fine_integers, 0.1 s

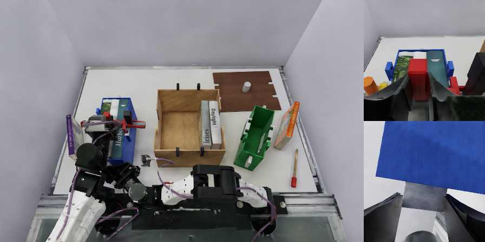R 112 287 133, 76 65 -1, 16 -20 -97, 53. L 270 284 248, 99 1 11, 1 -100 -1, 20. Camera -162 15 944, 51 -1 -86, -1 -100 0
11189,28688,13347,-15711,4975,-8693,5315,26962,28368,24788,-20843,35,-23262,2002

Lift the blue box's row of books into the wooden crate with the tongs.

11206,28722,13249,-15302,5844,-7774,1246,26978,27981,25925,-20411,1160,-22591,0
